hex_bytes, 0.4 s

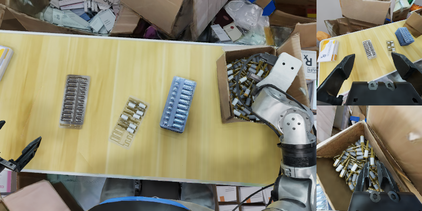R 266 647 201, 29 81 51, 86 1 -50, 14. L -281 545 65, 35 58 73, 91 -4 -41, 82. Camera 753, 0 98 22, 100 0 0

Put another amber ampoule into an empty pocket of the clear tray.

7FE7F28B38107FB7FCD3D800800800800800800008
